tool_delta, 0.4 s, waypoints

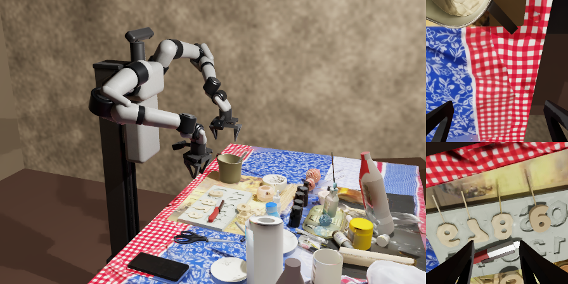R -58 695 1560, -4 99 10, 57 -6 82, 45. L 57 686 1931, 1 100 0, -94 1 34, 89. Camera 832, 0 34 94, 100 0 0

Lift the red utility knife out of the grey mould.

R450468510483518555501 L499499498
